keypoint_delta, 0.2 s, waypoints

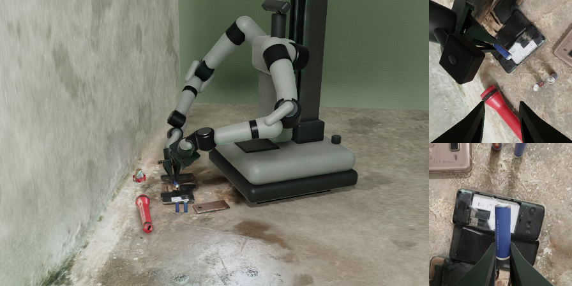R -163 803 1752, 14 93 -35, -94 1 -34, 13. L -126 680 1635, -23 80 55, 70 53 -48, 33. Camera 882, 0 34 94, 100 0 0

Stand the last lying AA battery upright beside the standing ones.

R488490517497483463520483472 L496499502499493517493475521
